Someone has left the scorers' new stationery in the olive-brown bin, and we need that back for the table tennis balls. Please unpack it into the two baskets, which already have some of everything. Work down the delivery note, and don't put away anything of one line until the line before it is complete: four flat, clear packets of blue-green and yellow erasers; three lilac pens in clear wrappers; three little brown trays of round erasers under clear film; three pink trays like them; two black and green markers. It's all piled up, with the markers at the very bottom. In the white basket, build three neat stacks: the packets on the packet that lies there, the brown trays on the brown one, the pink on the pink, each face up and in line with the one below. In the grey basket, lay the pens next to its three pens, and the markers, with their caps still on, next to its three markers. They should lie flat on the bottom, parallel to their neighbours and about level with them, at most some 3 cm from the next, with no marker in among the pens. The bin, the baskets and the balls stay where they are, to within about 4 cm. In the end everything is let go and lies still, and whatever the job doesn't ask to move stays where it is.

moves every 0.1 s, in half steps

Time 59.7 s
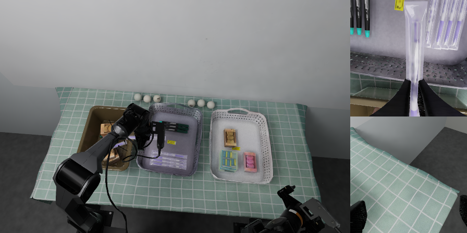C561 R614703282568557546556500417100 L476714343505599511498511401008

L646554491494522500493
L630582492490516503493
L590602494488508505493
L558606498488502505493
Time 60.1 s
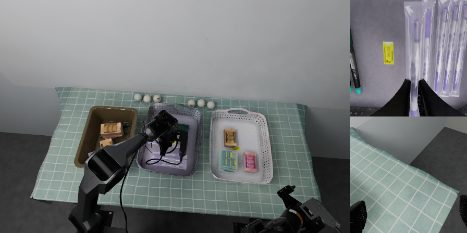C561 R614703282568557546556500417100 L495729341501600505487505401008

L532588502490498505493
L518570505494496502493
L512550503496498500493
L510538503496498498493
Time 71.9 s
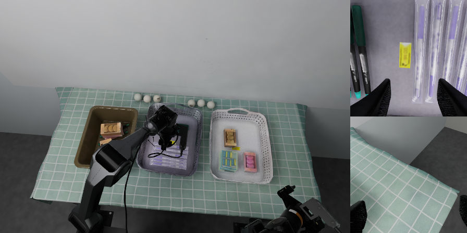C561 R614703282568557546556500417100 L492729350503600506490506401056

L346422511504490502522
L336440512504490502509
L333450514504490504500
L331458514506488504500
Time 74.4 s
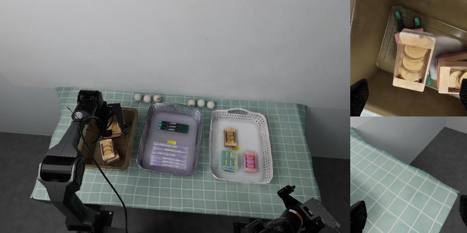C561 R614703282568557546556500417100 L430712358498599512537512408099

L502498500499396484500
L504498502499388482500
L506498502499386480500
L506498502499386480500
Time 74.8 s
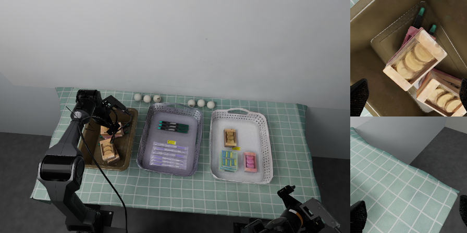C561 R614703282568557546556500417100 L429712358498599511584508446099

L506500502499390480500
L506500502499392482500
L506498502499408484500
L506500502499424488500
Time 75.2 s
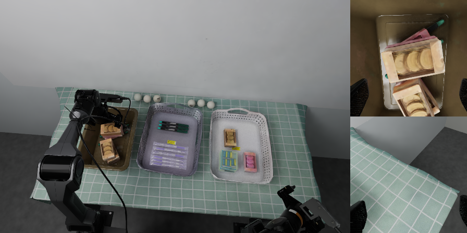C561 R614703282568557546556500417100 L429713357499600509600501500099

L504500502502454492500
L504500502502476494500
L504500500502492496500
hold
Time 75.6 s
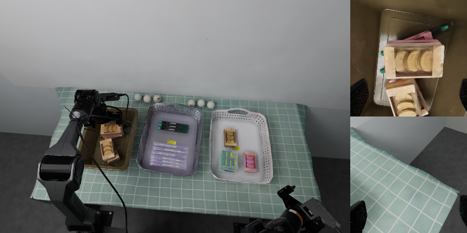C561 R614703282568557546556500417100 L429713357499600508599500513099

hold
L503526512500498498500
L503552524498498500500
L502570528
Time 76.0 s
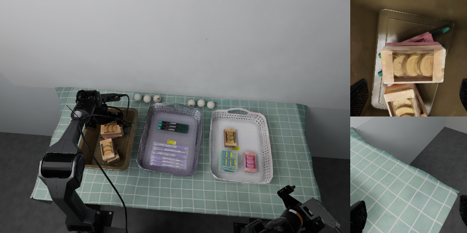C561 R614703282568557546556500417100 L429717358499600507599500514099

L501576524
L501564516
L501552512
L503532510
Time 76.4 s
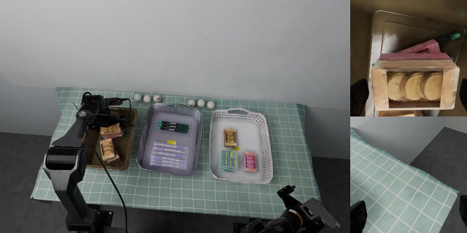C561 R614703282568557546556500417100 L429727360499600506599500515099

L502516508
L502506506
L502504504
L504504504
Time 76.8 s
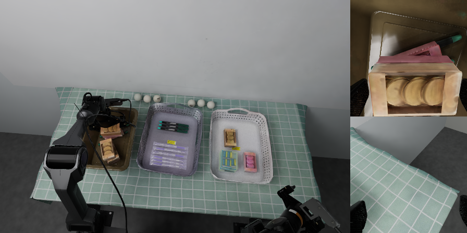C561 R614703282568557546556500417100 L429728360499600506599500515099

L504504504
L502502504
hold
hold
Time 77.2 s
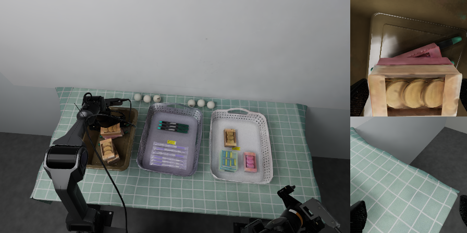C561 R614703282568557546556500417100 L429728361499600507599500515099

hold
hold
L502500500500500500477
L502500500500500500477
L500500500500500500488
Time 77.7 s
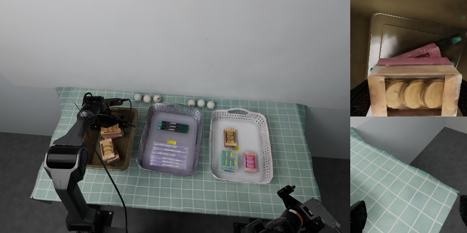C561 R614703282568557546556500417100 L429728361499600507599500515088

L500500500500500500489
L500500500500500500489
L500500500500500500489
L511474489
L521446479
L559428442500504500490
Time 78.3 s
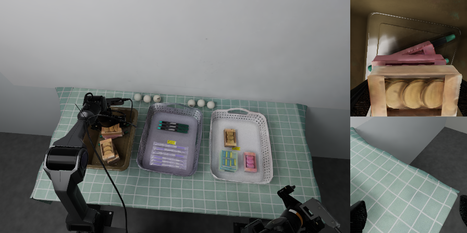C561 R614703282568557546556500417100 L432725360499600508599500514087

L589420412498508500490
L613434389498510500490
L621448376496510500490
L621462374496508502490
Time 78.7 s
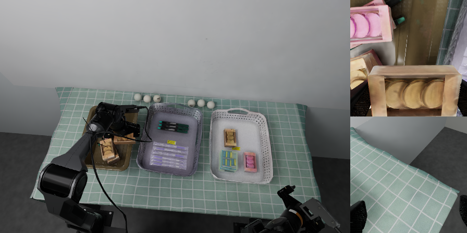C561 R614703282568557546556500417100 L452715343501600508600498507087

L621468374496508502490
L619476376498508502490
L619482376498510502490
L619492376498510504490
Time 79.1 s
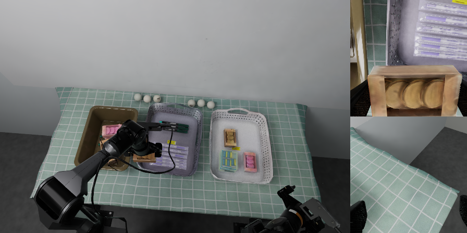C561 R614703282568557546556500417100 L475712322502600506600498500087

L619498378500510504490
L617512381500510504490
L617522385502510502490
L616548397502506502490
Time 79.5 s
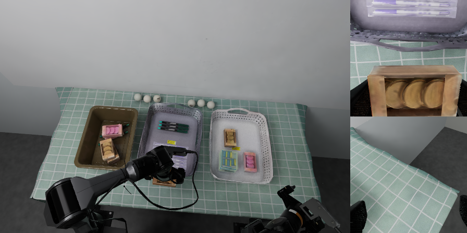C561 R614703282568557546556500417100 L495715301500600505600500492087

L614568405504504500490
L592590434506498498490
L569604456506494496490
L543594481506492496490
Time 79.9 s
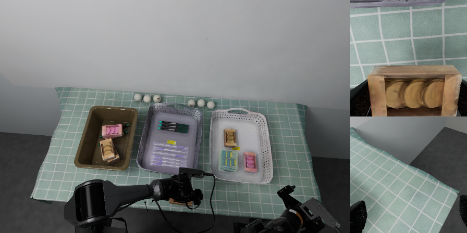C561 R614703282568557546556500417100 L509731288500600506600500492087

L520586495504494498490
L508564504
L504548506
L502526506
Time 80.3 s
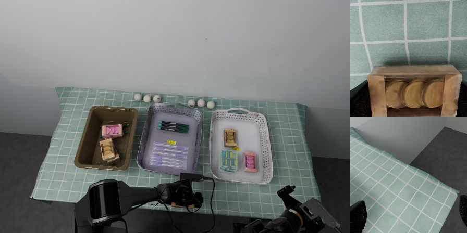C561 R614703282568557546556500417100 L510742287500600506600500494087

L502510506
L500502506
L500500506
L498498506
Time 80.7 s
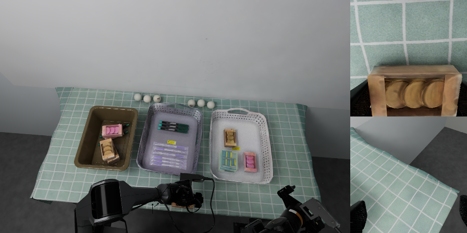C561 R614703282568557546556500417100 L511743287501600506600500494087

L498500506
L498498504
L500500504
L500500502
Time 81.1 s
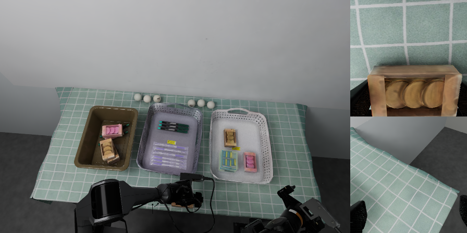C561 R614703282568557546556500417100 L511743288501600507600500494087

hold
hold
R487502521494484504472 L500498500500500500514
R477506544491468511472 L500500500500500500512
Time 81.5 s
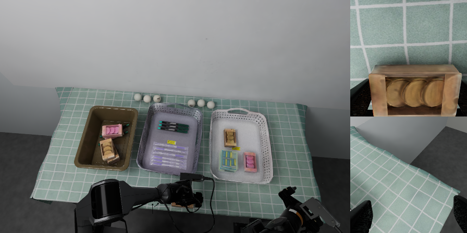C561 R614703283566559548559500419080 L511743288501600507600500494094

R451514575481442515485 L496472502500500502507
R430520596475424520500 L492444504
R406522602471412518500 L465412520500500500474
R394520597469410514500 L436392536498500502474
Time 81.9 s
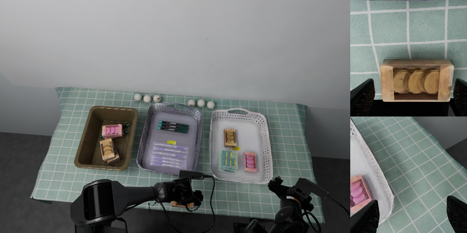C561 R602705298536571560587498450072 L509734290502600508600499494079

R381524585467410510500 L399404556496498504487
R376530574464412506500 L372426566494496506500
R369536556464414500500 L356450569492492506500
R364538544464414498500 L354462569490490507500
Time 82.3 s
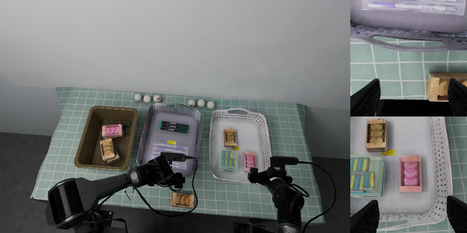C561 R581710309502583555600497500072 L489721303500600508600500497073

R357538529464416494500 L354472569490488505500
R355538517465416490500 L356476569490486503500
R352536499469418486500 L356482567490482501500
R353536485469418484500 L358486567490480501500
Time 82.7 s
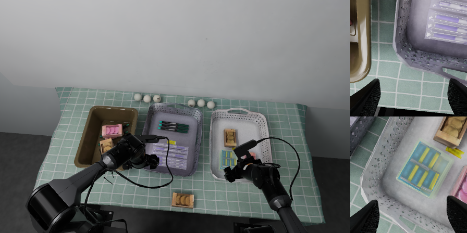C561 R557717312484593534588497548072 L465717317498600504600502508073

R356536465471420480500 L358488567492478498500
R359532453475420478500 L360490567492476496500
R364532436478422475500 L366490566494474494500
R371532424480424475500 L374492568496472494500
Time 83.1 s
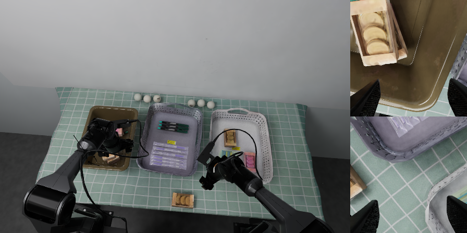C561 R533722304485598513556498583072 L441716329498600501597502524073

R382530411484426473500 L399496556496476494500
R392530402486428473500 L419496545496480496500
R418524411491440477500 L455498525496488496500
R441520423495452480500 L485498509496496496500
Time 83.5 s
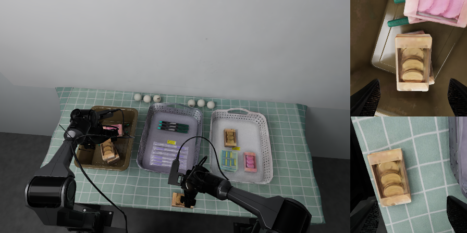C561 R515726290494600501519500598072 L428716336498600501594502534073

R471510454497472486500
R491504479499486490500 L504498498
R502500492500496494500 L504496498
R506500498 L504496498
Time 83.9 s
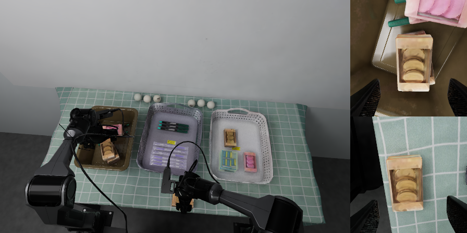C561 R512727286497600501511500599072 L428716336499600500594501534073

R506500498 L504498498
R506500498
R504500498
hold
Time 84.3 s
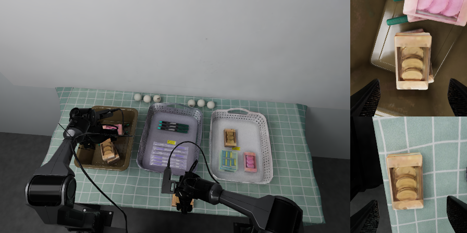C561 R513727286499600501511499599072 L428716336500600499594501534073

hold
hold
hold
R498528496 L498526502
R494558492500498500500 L496554504
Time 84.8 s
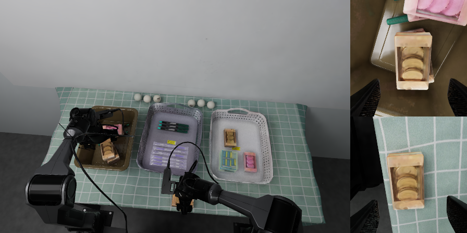C561 R513729286500600500510500599072 L428718336500600498594501534073

R495576490 L496572504
R494580492 L498578506
R496564496 L498564506
R496552500 L500554506
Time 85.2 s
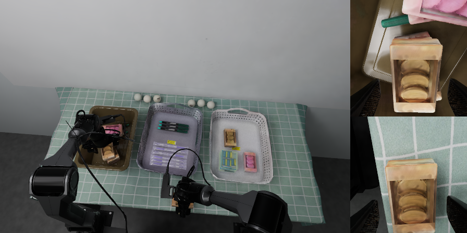C561 R512741285501600500510500600072 L428729336500600497594501534073

R498532502 L500532506
R500518500 L500518504
R502508500 L500508502
R502504500 L500506500
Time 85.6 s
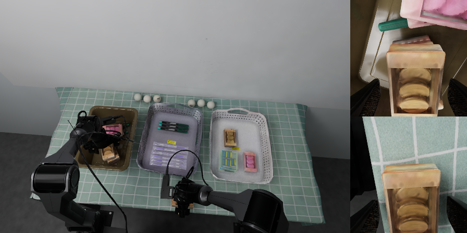C561 R512743285500600500510500600072 L428731336500600497594501534073

R504504500 L500506500
R502504500 L500506500
R502504500 L500504500
hold
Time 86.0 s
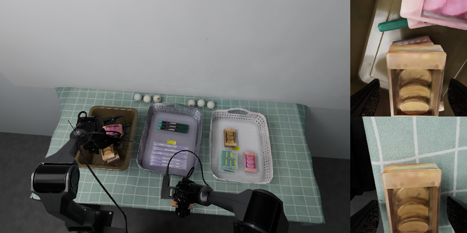C561 R512744285500600500509500600072 L428732336500600498594501534073

hold
hold
hold
R502500500500498500465
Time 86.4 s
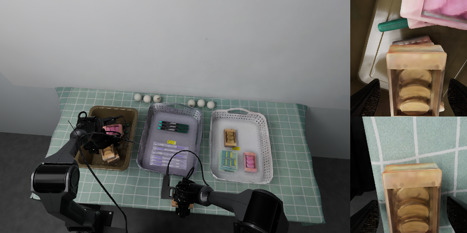C561 R512744285500600500509500600065 L428732336500600498594501534073

R500500500500498500465
R500500500500500500480
R500498500500500500488
R500498500500500500488
R500500500500500500488
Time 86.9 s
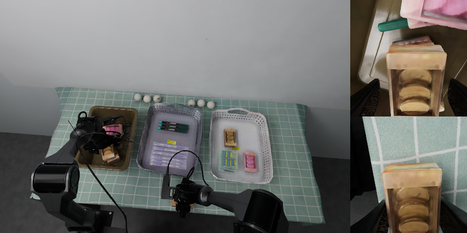C561 R512744285500600500509500600050 L428732336500600498594501534073

R502470502 L500500500500500500466
R504442502500504500490 L500500500500500500466
R517402523500518502490 L508470496502500500480
R531374542502534504490 L513440491502500500488
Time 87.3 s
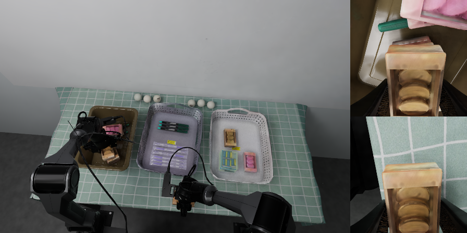C561 R514735286499600501513499599050 L428730336500600499594500534051

R554382571502554504490 L550412465502508500488
R574402588500570504490 L587396443502516500488
R586430599498578502490 L619410421502524498490
R589448605498582504490 L633426410502528498490
